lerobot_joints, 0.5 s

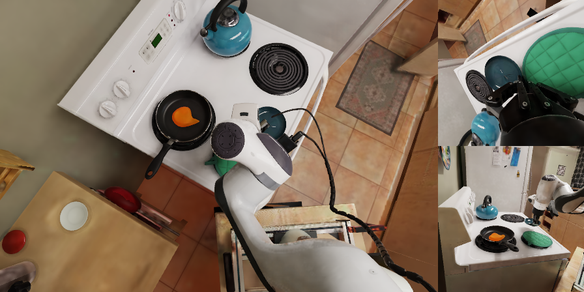R joints -20 -25 52 -149 -11 138 2, 409 158 76, 26 -34 -90, -52 74 -43, 7. Camera 225 300 749, 22 -2 -97, -6 -100 1
{"j1.pos": -19.7, "j2.pos": -24.6, "j3.pos": 52.1, "j4.pos": -149.3, "j5.pos": -10.8, "j6.pos": 137.9, "j7.pos": 1.9, "grip.pos": 8}

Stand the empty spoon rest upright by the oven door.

{"j1.pos": -30.5, "j2.pos": -15.8, "j3.pos": 49.7, "j4.pos": -144.7, "j5.pos": -20.1, "j6.pos": 142.5, "j7.pos": -3.7, "grip.pos": 0}
